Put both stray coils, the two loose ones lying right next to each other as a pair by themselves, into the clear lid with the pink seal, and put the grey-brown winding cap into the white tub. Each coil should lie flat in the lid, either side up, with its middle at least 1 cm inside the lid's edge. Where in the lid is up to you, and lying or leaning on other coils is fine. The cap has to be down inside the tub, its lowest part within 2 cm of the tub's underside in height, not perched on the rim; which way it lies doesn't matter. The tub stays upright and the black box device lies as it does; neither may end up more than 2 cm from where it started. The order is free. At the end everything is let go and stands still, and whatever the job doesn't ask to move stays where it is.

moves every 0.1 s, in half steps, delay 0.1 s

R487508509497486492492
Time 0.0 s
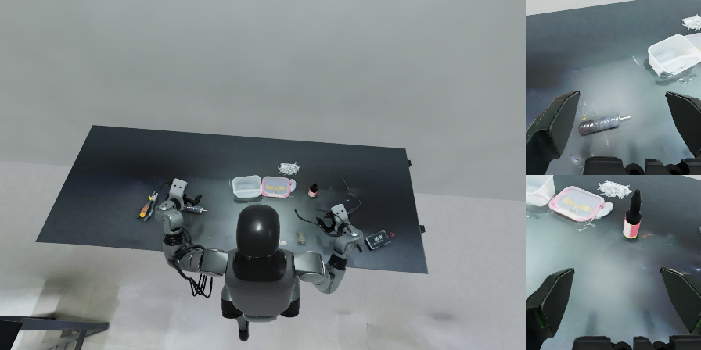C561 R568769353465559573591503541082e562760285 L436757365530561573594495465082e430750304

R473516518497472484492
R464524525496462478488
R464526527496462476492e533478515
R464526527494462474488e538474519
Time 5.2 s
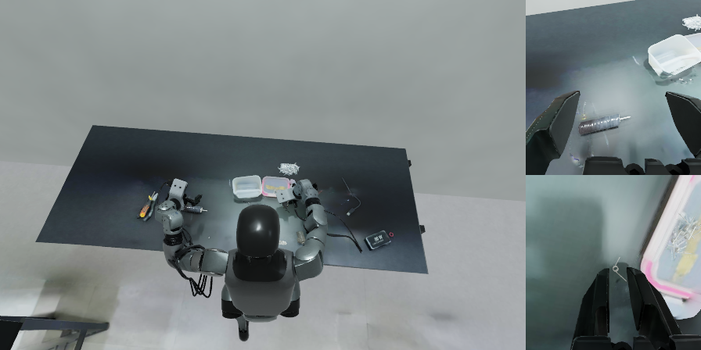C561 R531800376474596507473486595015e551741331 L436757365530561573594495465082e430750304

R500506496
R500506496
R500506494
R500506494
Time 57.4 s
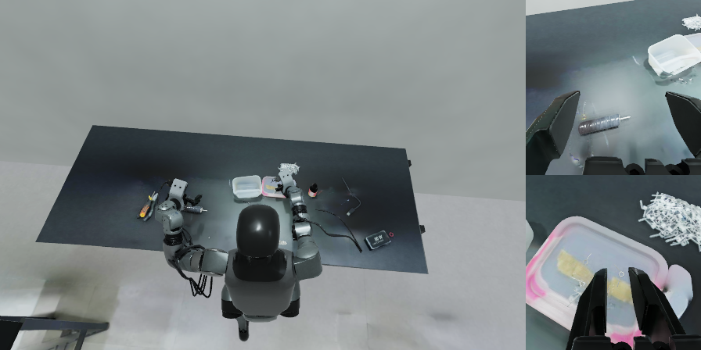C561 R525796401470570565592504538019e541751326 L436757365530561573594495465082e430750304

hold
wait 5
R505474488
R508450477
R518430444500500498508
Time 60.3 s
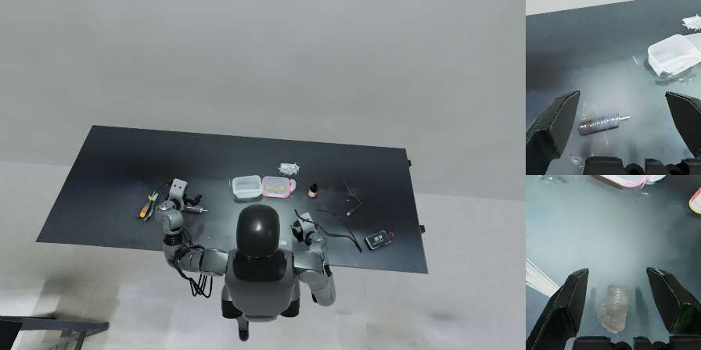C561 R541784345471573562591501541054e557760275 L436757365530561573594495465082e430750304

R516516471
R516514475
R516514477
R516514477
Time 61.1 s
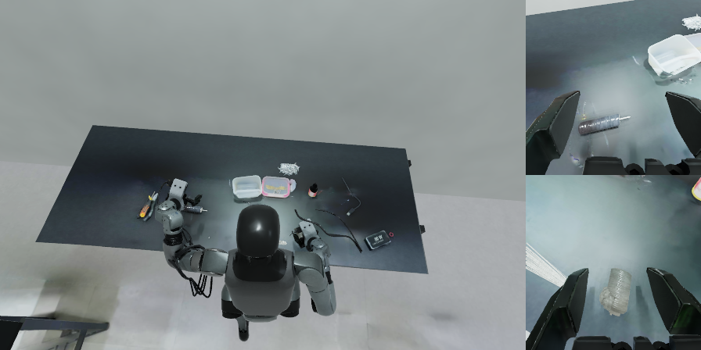C561 R542786340471572563591501541054e556757268 L436757365530561573594495465082e430750304

R511508487496502496500
R511508485494504497500
R511508485494504497500
R511510485494504498500
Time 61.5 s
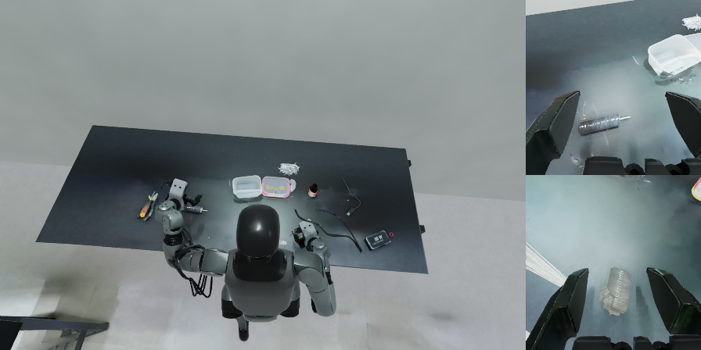C561 R542786340471572563591501541054e556757267 L436757365530561573594495465082e430750304

R509506489
R508504495
R504502498
hold
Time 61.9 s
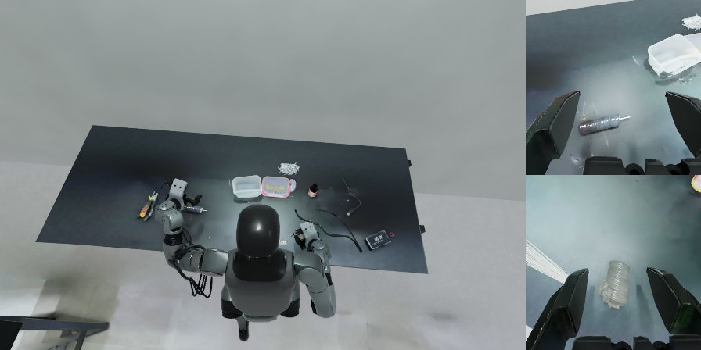C561 R544787339472574562592501540054e556757266 L436757365530561573594495465082e430750304

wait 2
R500522504500506500500
R499544508500510500500
R495552510500508500500
R495548508
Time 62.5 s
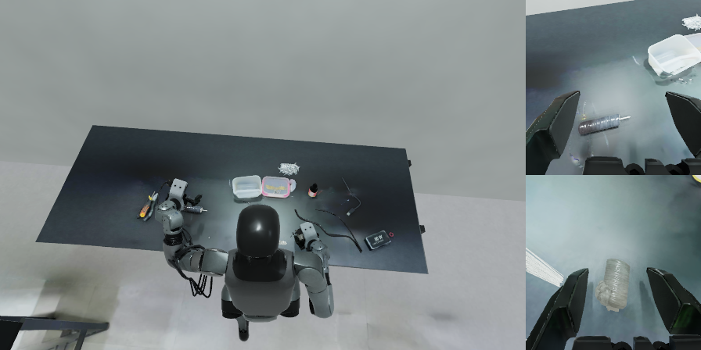C561 R544792340475574562593501536054e554757266 L436757365530561573594495465082e430750304

R497528506500500498460
R494512504502498500460
R494500504502498500460
R494498502502498502473
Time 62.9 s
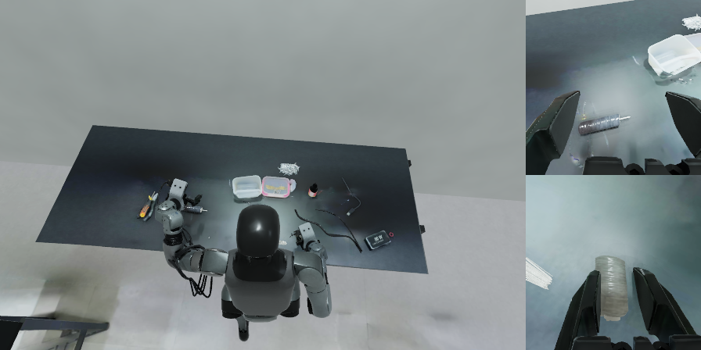C561 R544797340476575562594500535028e553758266 L436757365530561573594495465082e430750304

R494498502500500502473
R494498502502500502473
R496480500
R496458500
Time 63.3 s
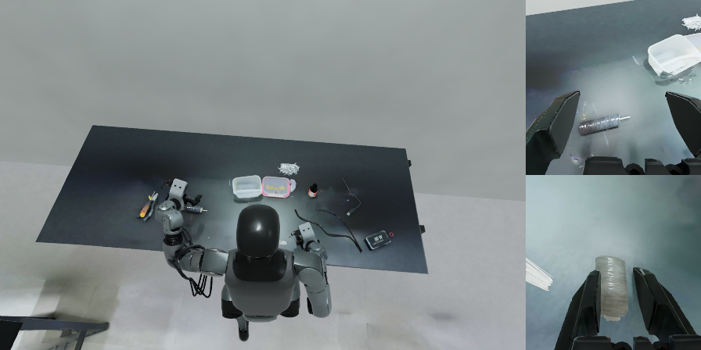C561 R544796340476574562594500535028e553758267 L436757365530561573594495465082e430750304

R498428502
R502410500
R500434500
R502470496
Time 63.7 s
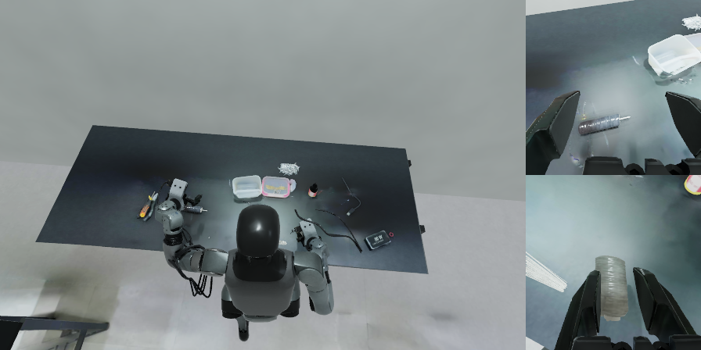C561 R544785341476574563593500536028e555759269 L436757365530561573594495465082e430750304

R500490496
R498490502
R498490502
R498490502
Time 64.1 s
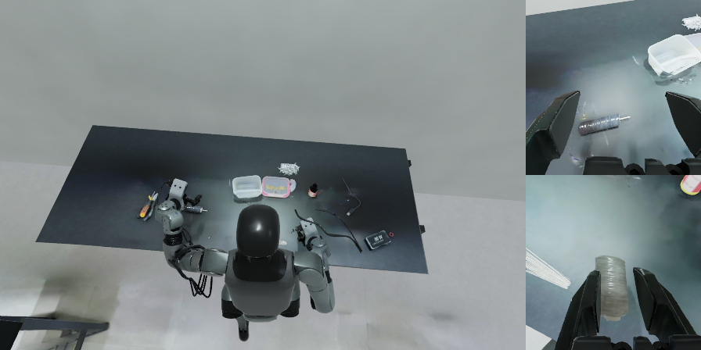C561 R544784340476575562594501535028e556759270 L436757365530561573594495465082e430750304

R498490504
R498490504
R496490504
R496490504
R496490502
R496492502
R498492502
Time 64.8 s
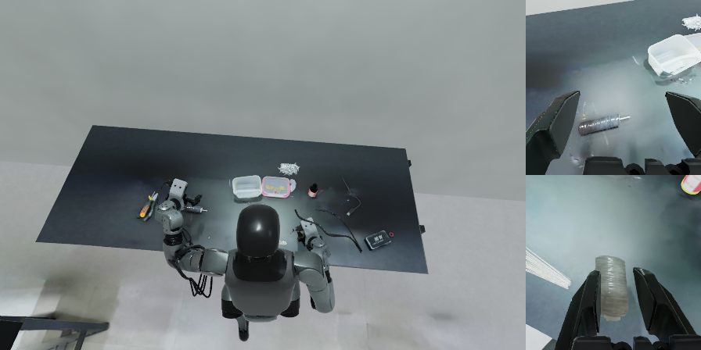C561 R544784340476575562594501535028e556759270 L436757365530561573594495465082e430750304

R498490504
R496492502
R496492502
R496492502
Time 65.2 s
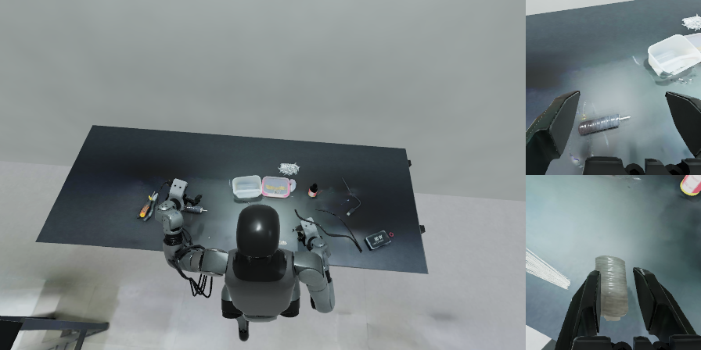C561 R544784340476575562594501535028e556759271 L436757365530561573594495465082e430750304

R496492502
R496492502
R496492502
R496492502
R496492502
R496492502
R496492502
R496492502
R496490504
R496490504
R488490529
R479488556
R474492572
R477508566492502499490
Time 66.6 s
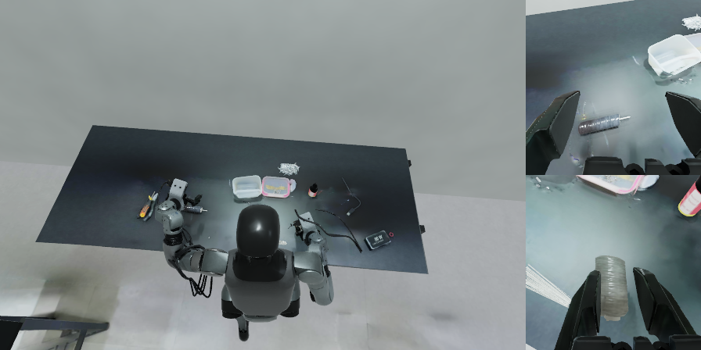C561 R540780347474571566593500537028e556761278 L436757365530561573594495465082e430750304

R485524563484504497490
R501546534476508498490
R507572534468512497490
R506584544462514497490
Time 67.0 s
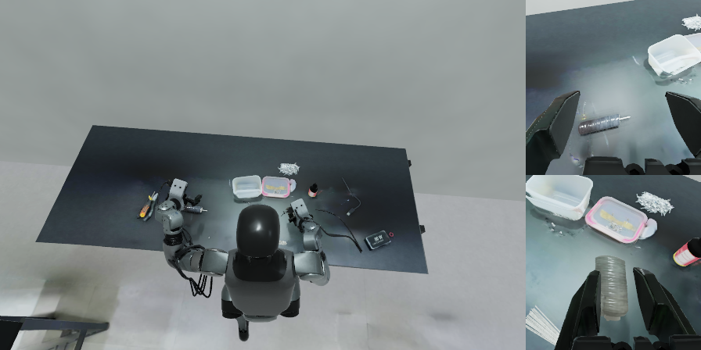C561 R533771359470563572591496541028e555763294 L436757365530561573594495465082e430750304

R495580563464512497490
R507586542461514495490
R499588538463512493490
R490582545465510493490
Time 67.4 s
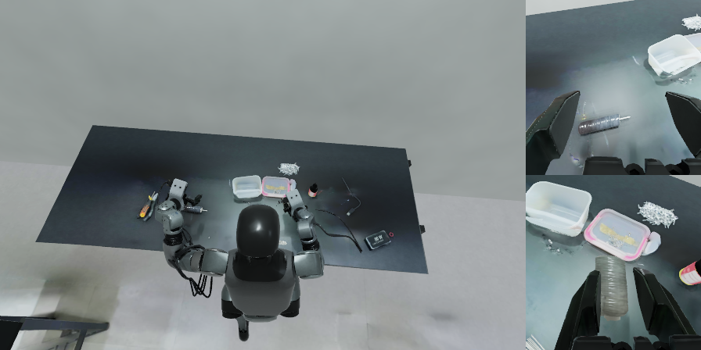C561 R529771369470563572591497540028e551763303 L436757365530561573594495465082e430750304

R475578556467508495490
R489582537465510493490
R482584530465508493490
R471582533467506491490
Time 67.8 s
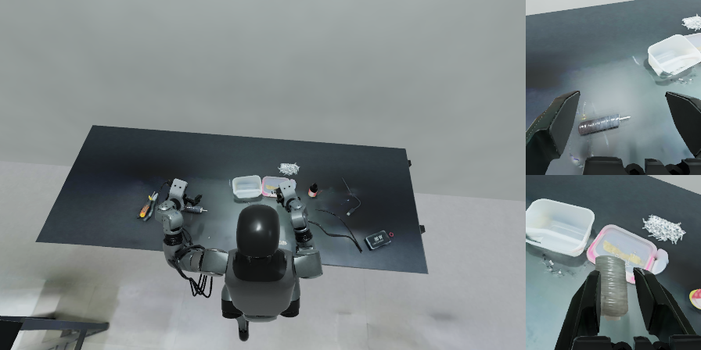C561 R522770378470563572592498539028e544761311 L436757365530561573594495465082e430750304

R453580540469504490490
R472584524469504489490
R467586517469504489490
R457584518469504489490
